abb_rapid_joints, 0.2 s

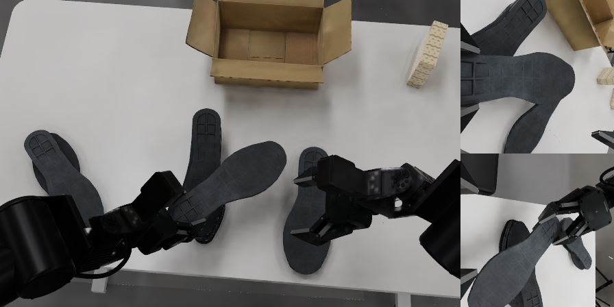R joints -54 -54 66 -111 -34 30 49, 408 -65 193, -4 70 -71, 100 6 0, 79. L joints -15 57 -36 -130 56 49 9, 392 118 134, 50 -51 -70, -72 -69 -1, 55. Camera 142 6 1094, 36 5 -93, 15 -99 0
T_ROB_R: MoveAbsJ [-53.9,-53.6,66.3,-110.9,-33.8,30.3,48.5], vmax, fine, tool0;
T_ROB_R: g_MoveTo 79.2;
T_ROB_L: MoveAbsJ [-14.8,57.4,-36.2,-129.6,56.1,49.0,9.2], vmax, fine, tool0;
T_ROB_L: g_MoveTo 54.8;

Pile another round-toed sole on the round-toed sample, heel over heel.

T_ROB_R: MoveAbsJ [-53.9,-53.5,66.3,-110.8,-33.7,30.4,48.5], vmax, fine, tool0;
T_ROB_R: g_MoveTo 80.1;
T_ROB_L: MoveAbsJ [-22.1,55.8,-41.8,-127.2,49.0,50.0,-2.9], vmax, fine, tool0;
T_ROB_L: g_MoveTo 26.9;
